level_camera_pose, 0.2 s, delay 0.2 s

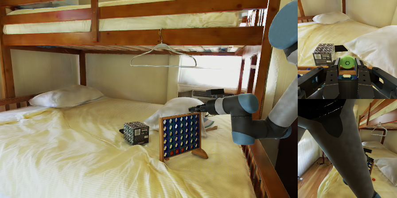R 240 218 885, -51 31 80, 85 0 53, 29. Camera 484, 1 19 98, 100 -3 0
R560555471449531580585500553029

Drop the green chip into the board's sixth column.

R560556471449531580585501553000
